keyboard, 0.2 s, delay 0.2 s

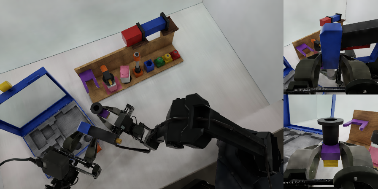R -162 686 186, -87 7 49, 49 -5 87, 30. L -153 522 83, 34 26 91, 94 1 -35, 32. Camera 763, -1 94 35, 100 1 0

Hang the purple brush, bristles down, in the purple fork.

R> a4 f2 w12 e4 j1 x30 L> x32
